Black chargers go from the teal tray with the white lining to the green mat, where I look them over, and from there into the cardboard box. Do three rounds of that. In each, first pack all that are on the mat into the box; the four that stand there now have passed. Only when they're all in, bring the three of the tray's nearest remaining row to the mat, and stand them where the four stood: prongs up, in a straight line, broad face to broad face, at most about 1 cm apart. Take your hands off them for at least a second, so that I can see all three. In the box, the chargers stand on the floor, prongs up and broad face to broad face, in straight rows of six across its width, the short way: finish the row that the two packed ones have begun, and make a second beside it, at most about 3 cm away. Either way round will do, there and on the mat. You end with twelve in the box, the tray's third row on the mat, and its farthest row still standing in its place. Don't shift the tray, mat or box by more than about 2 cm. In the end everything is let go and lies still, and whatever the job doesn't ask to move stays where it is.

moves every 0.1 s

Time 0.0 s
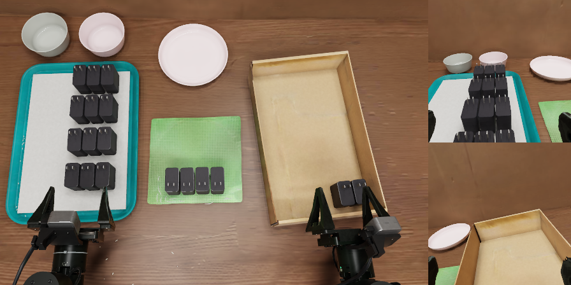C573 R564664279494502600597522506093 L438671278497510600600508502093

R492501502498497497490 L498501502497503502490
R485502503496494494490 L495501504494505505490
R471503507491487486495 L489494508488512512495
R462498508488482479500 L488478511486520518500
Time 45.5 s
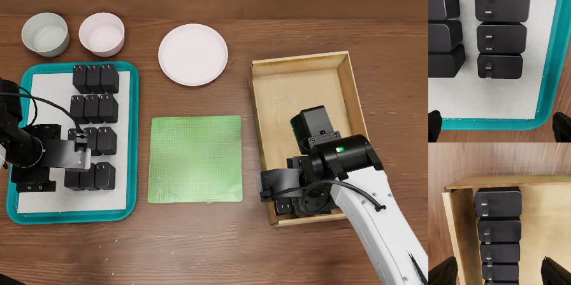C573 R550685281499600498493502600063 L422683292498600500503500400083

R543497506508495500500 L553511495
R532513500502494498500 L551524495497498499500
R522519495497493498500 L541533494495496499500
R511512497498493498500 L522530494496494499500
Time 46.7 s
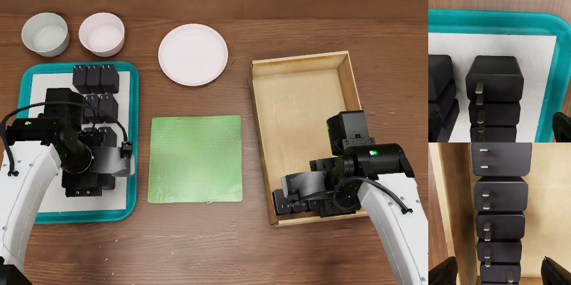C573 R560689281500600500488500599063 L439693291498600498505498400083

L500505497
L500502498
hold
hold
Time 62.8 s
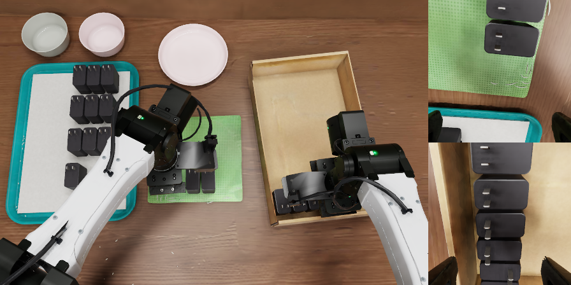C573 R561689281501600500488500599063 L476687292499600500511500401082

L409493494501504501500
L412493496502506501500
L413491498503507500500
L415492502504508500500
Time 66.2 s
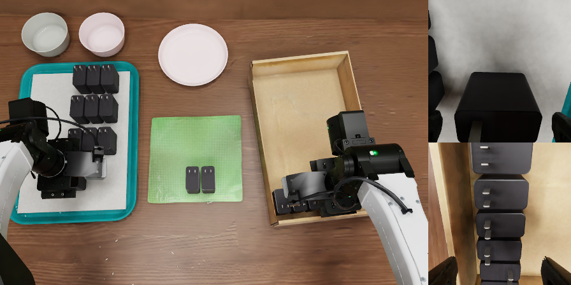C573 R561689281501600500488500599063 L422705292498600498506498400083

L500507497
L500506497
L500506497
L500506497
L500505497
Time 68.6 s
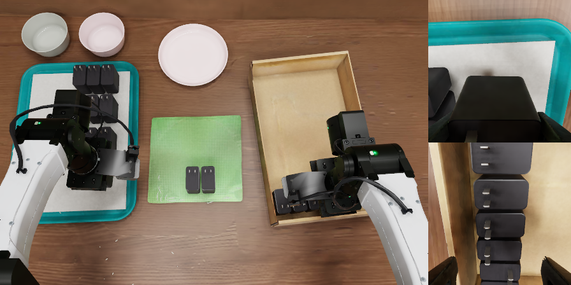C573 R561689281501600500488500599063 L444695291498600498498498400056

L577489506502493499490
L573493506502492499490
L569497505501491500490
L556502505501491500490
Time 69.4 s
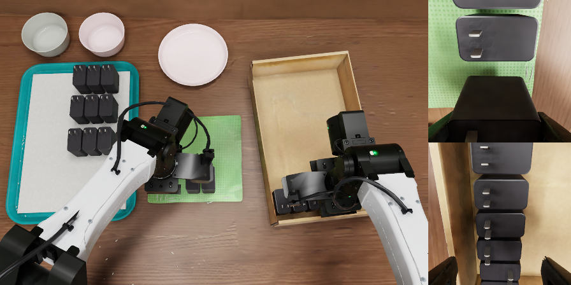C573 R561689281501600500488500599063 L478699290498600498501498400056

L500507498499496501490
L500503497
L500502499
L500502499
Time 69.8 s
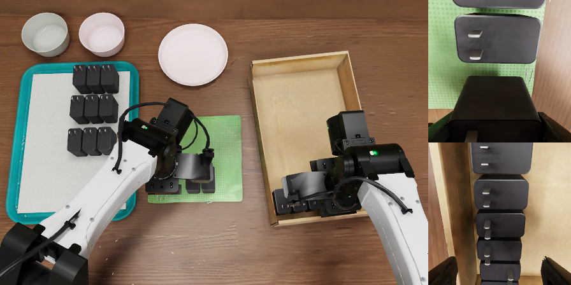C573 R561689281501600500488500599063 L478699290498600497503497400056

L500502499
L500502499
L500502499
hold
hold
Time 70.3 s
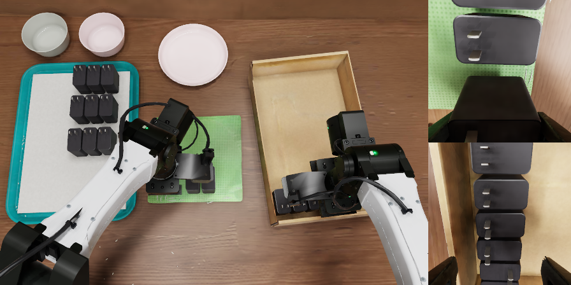C573 R561689281501600500488500599063 L478700290498600497504497400056

hold
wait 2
L503504500
L506509501
L509515501
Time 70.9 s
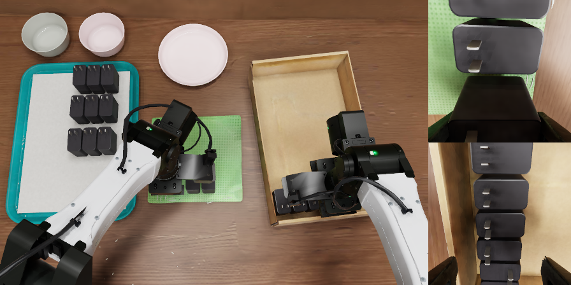C573 R561689281501600500488500599063 L480702290498600497504497400056

L511519500
L507516500
L504511499
L500505500
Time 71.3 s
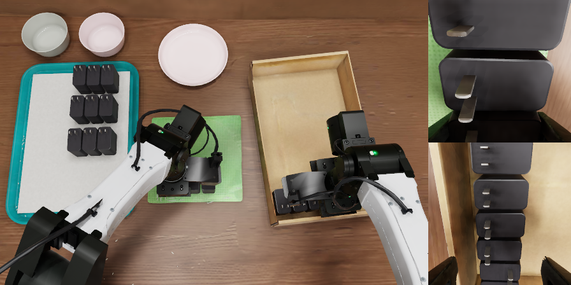C573 R561689281501600500488500599063 L482707290498600497504497400056

hold
hold
hold
L502491505503500499528
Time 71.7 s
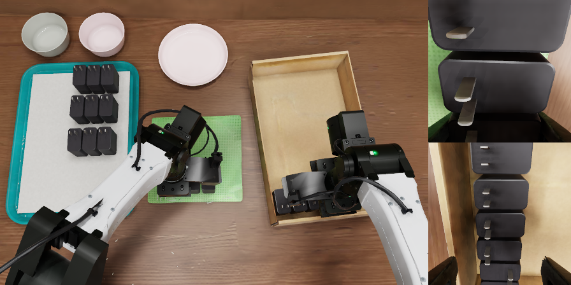C573 R561689281501600500488500599063 L482707290498600497504497400060

L504482510506500498528
L504472510507500497518
L504462510507501497500
L502440511507500497500
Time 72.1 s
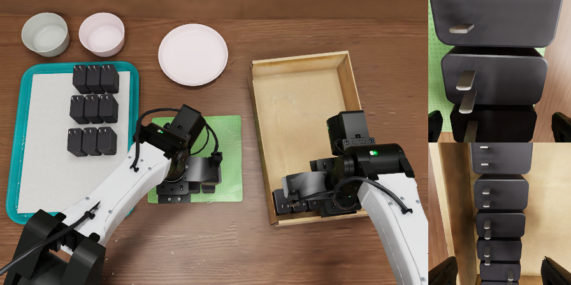C573 R561689281501600500488500599063 L482704290498600496504496400082

L500424512508499497500
L478425522509498497500
L455434530509497497500
L433463535506498499500
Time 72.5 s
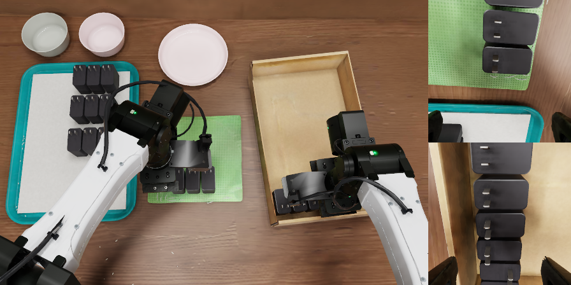C573 R561689281501600500488500599063 L474686295499600498509498400082

L424485535503501500500
L423494532501504501500
L423496532501506501500
L427496530501507501500
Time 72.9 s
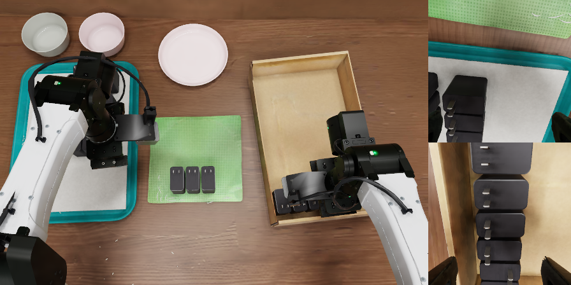C573 R561689281501600500488500599063 L451685304499600499514499401082

L431494528501507501500
L442492524502507501500
L451493520502507501500
L466493514501507501500
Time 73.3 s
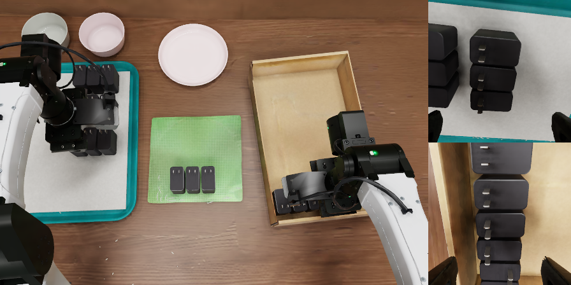C573 R561689281501600500488500599063 L430685313498600498512498401082

L476493510501506501500
L491498505500506500500
L501501501499506500500
L503501500499504500500
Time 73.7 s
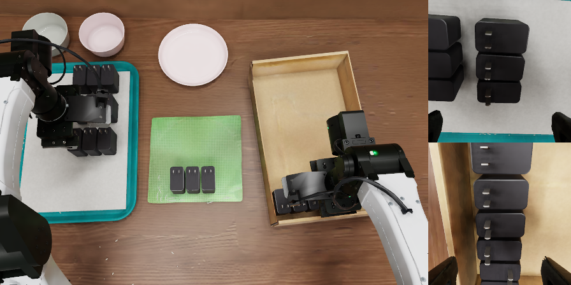C573 R561689281501600500488500599063 L427686314498600498508498400082

L501501500500503500500
L501500500
L501500498
L501500498
L500500498
L500500498
hold
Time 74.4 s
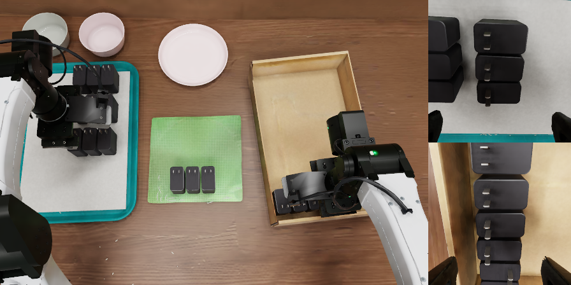C573 R561689281501600500488500599063 L427686314498600498506498400082

hold
R488496505501499501520
R477491510503497501520
R456491512503499501510
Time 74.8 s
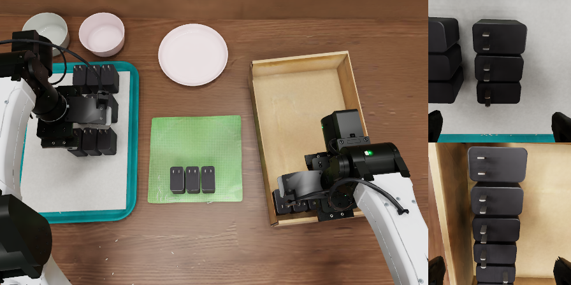C573 R557688282500600502485498599082 L427686314498600497505497400082

R441494512501502501500
R429500510498506501500
R424503509497509500500
R420502510498511500500
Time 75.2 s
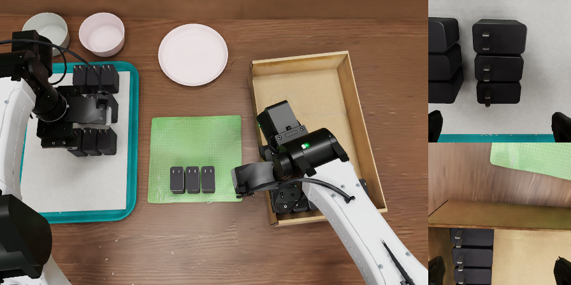C573 R533686286499600503483497598082 L427686314498600497505497400082

R420502510499512500500
R425503510499512500500
R430504510498511499500
R443511509499510499500
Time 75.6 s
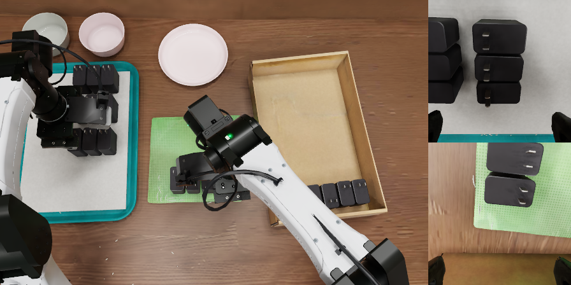C573 R507686290498600503489497599082 L427686314498600497505497400082

R453518509500508500500
R479525506499507498500
R497528505498507497500
R504521504498505497500
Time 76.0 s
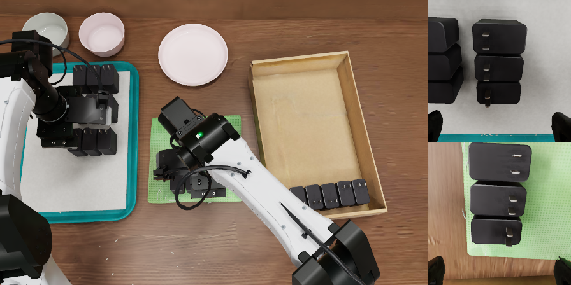C573 R499691292497600503494497600082 L427686314498600497505497400082

R507518500497504496500
R507516499497503496500
R507516499497502496500
R507516499497502496500
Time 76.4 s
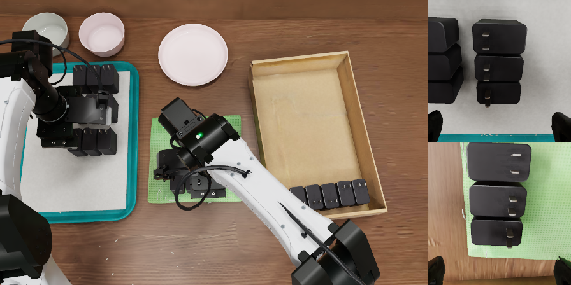C573 R499691292498600503495497600082 L427686314498600497505497400082

R506516499497502496500
R506515499497502496500
R506515499497502496500
R506513500497502497500
R504508501
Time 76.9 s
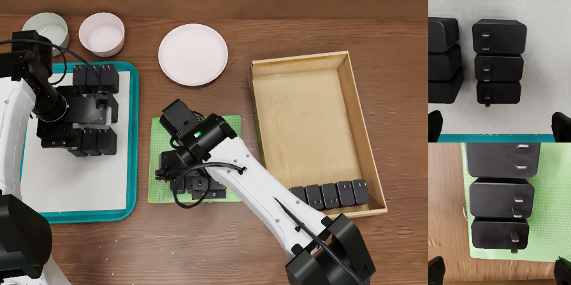C573 R501695291500600500497500600082 L427686314498600497505497400082

R502503501
hold
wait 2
R495507496501498500500
R491514491501497500500
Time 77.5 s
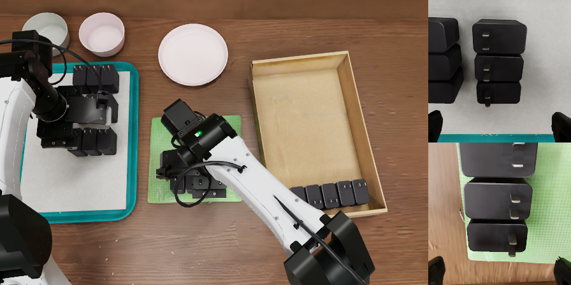C573 R501696292500600500497500600082 L427686314498600497505497400082

R497523494500499499500
R501529497
R503525499499501499500
R504519498
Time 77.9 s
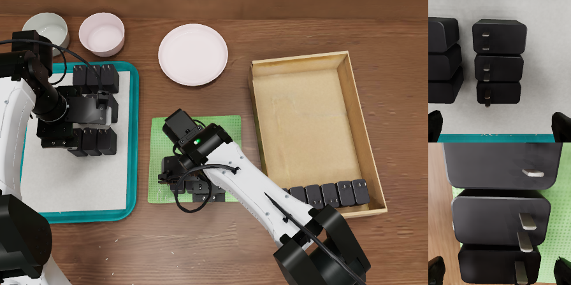C573 R501705291500600500497500600082 L427686314498600497505497400082

R501508499
hold
hold
hold
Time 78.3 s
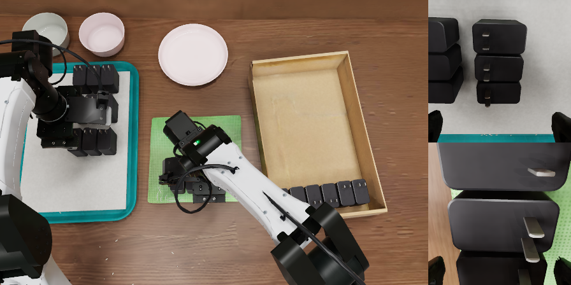C573 R501706291501600500497500600082 L427686314498600497505497400082

R496494501502499501460
R493489502503499502460
R494489502503499502479
R495489503503499502486
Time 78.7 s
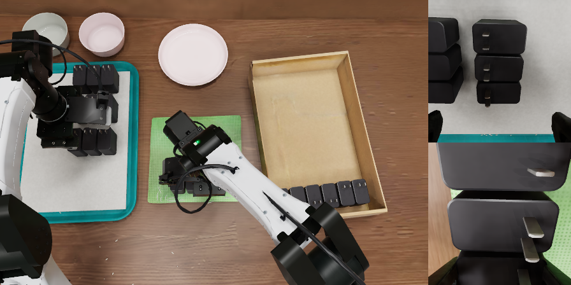C573 R501706291501600500497500600056 L427686314498600497505497400082

R495489503503499502486
R495489503503499502486
R498476506503500503490
R502463508504501503490
R508438509505500504490
R511415512507499505490
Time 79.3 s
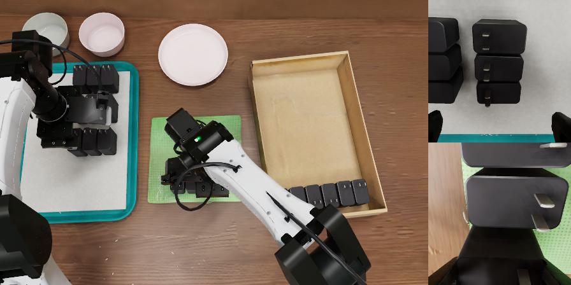C573 R504700289504600496499504600056 L427686314498600497505497400082

R520398516509497507490
R526394518511494509490
R550425518509492507490
R568456518507491504490
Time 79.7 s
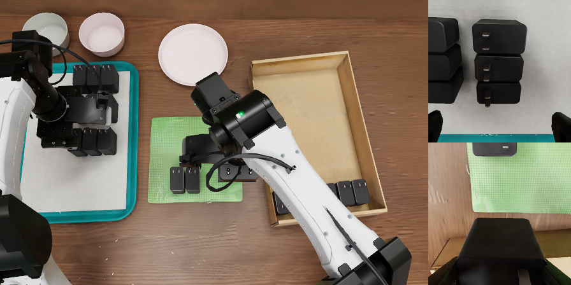C573 R517674295500600502499498600056 L427686314498600497505497400082

R580482515504490501490
R581497509501488499490
R552515504501487500490
R525526503503487501490
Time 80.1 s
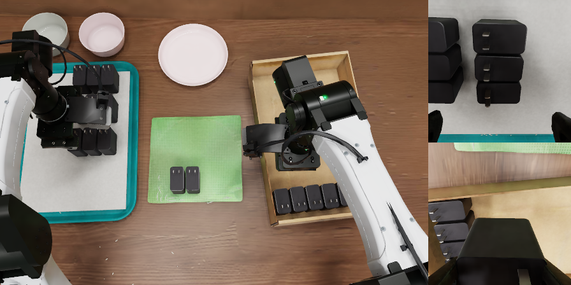C573 R541678299501600502497498600056 L427686314498600497505497400082

R506530497500489501490
R501527494497492500490
R498514496498495500490
R498507497498496501490
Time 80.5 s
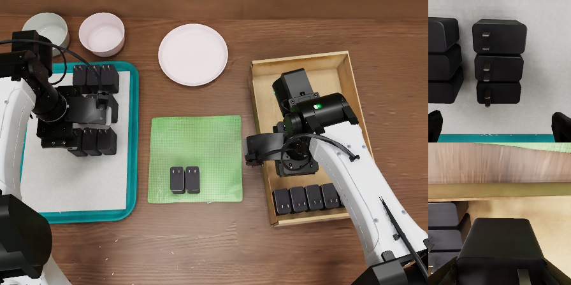C573 R542686298501600501491499600056 L427686314498600497505497400082

R498503497498497501490
R498502498499497501490
R498502498499497501490
R498502498499497501490
R497501498499497501490
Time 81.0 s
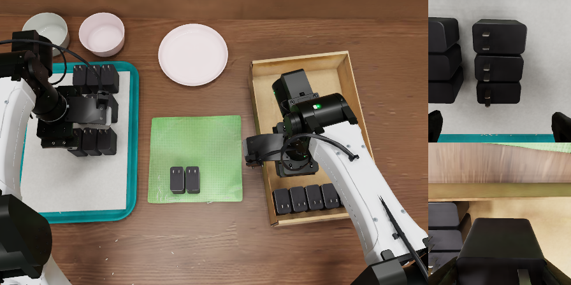C573 R542686298501600501490499600056 L427686314498600497505497400082

R497501498
R498501499
R498501499
R498501499
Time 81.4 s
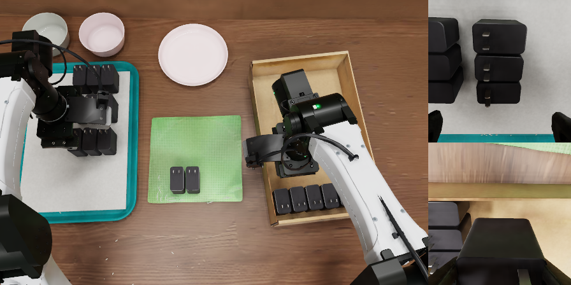C573 R542687298501600500488500599056 L427686314498600497505497400082

hold
hold
hold
hold
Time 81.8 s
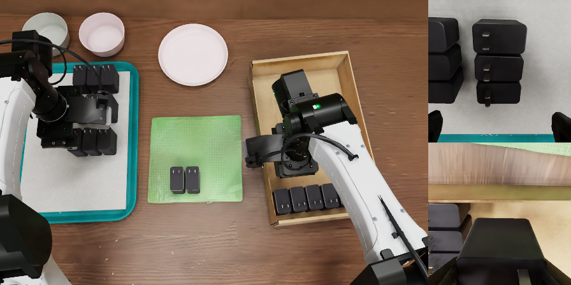C573 R542687298501600500488500599056 L427686314498600497505497400082

hold
R500507500
R500514500
R501529499
R501541498
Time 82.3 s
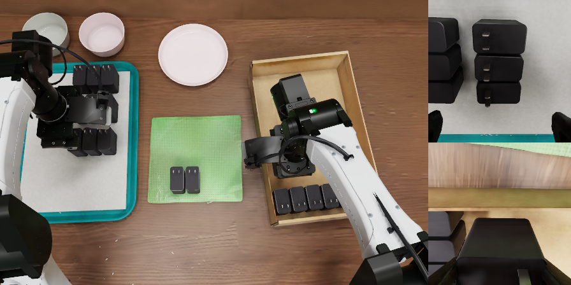C573 R542693299500600502488498599056 L427686314498600497505497400082

R502543496
R502538495497500499490
R501524497
R500514499
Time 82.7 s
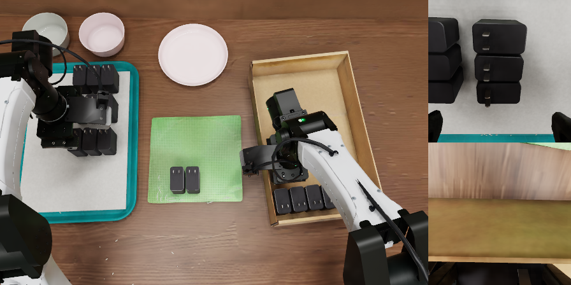C573 R542706298501600500488500599056 L427686314498600497505497400082

R500505499
hold
hold
hold
hold
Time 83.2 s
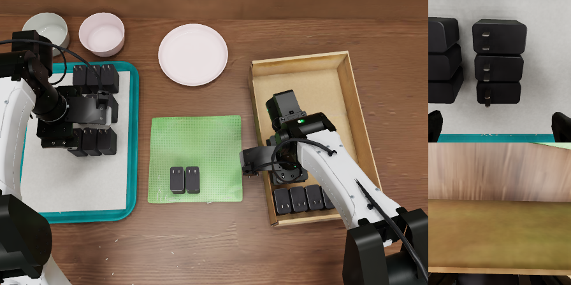C573 R542706298501600499488501599056 L427686314498600497505497400082

R499491505503501501514
R497483510506501502512
R495472509507500502508
R493462509507499502500
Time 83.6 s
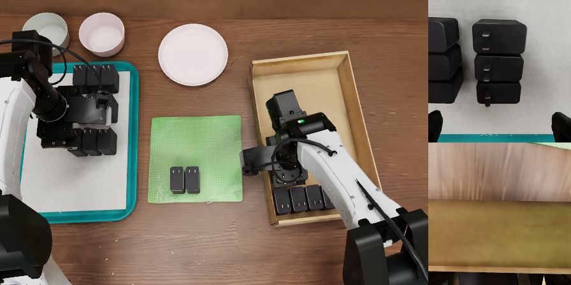C573 R542706298501600500488500599067 L427686314498600497505497400082

R486440507507499502500
R478423506508498503500
R452440502507501503500
R431464498506504502500
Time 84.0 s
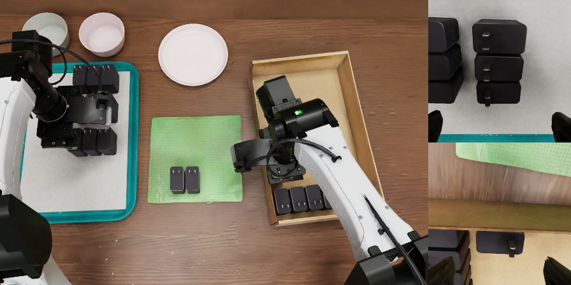C573 R533689297500600501484499599067 L427686314498600497505497400082

R417486490502507501516
R416497487500511500516
R421500488500513500508
R425496489501514501500
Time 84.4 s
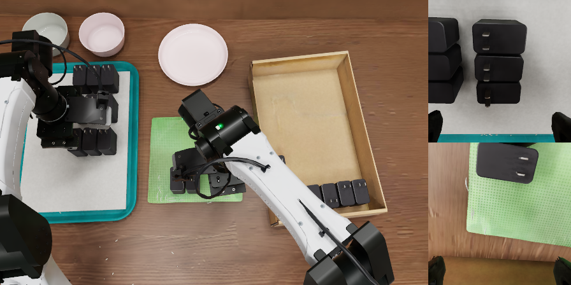C573 R505689292500600500485500599082 L427686314498600497505497400082

R438500494503513502500
R449506498503511502500
R476514502501510500500
R495518505500510498500
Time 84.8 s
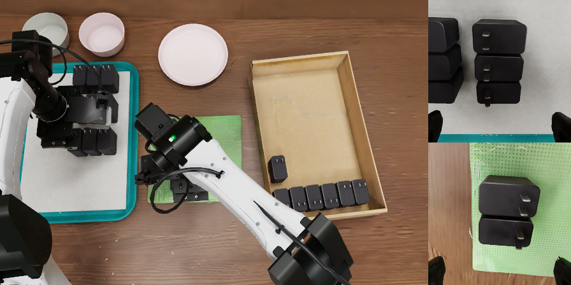C573 R491692289500600500492500600082 L427686314498600497505497400082

R503511506500508499500
R505507503500506498500
R505505502500504498500
R504504503500503498500
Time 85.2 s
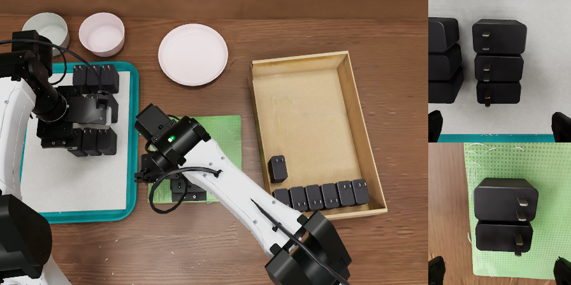C573 R491694290500600500496500600082 L427686314498600497505497400082

R504504503500503498500
R503503503500503499500
R503503503500503499500
R503502503
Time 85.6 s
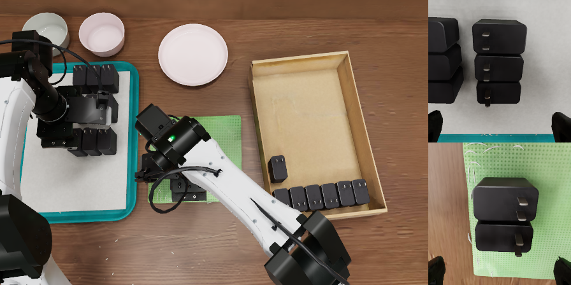C573 R491695290500600500497500600082 L427686314498600497505497400082

R503502503
R502502502
hold
hold
